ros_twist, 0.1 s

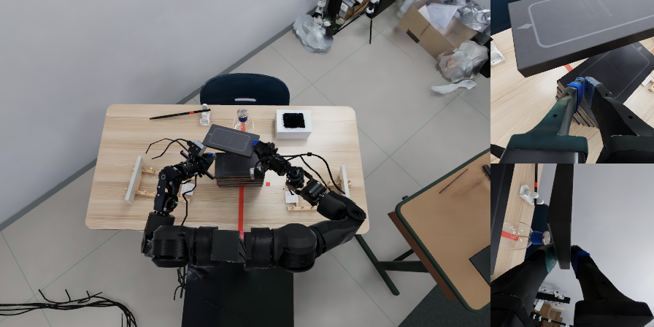R 366 -51 271, 69 69 -21, 20 10 97, 13. L 331 94 237, 59 -62 -53, -63 -75 18, 0. Camera -37 -37 1210, 33 1 -94, 1 -100 -1

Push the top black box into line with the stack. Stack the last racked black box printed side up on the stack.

right_twist: {linear: {x: -0.045, y: -0.077, z: 0.015}, angular: {x: -0.18, y: -0.24, z: 0.67}}
right_gripper: {position: 0.000}
left_twist: {linear: {x: -0.018, y: -0.013, z: -0.066}, angular: {x: 0.37, y: -0.33, z: -0.47}}
left_gripper: {position: 0.000}
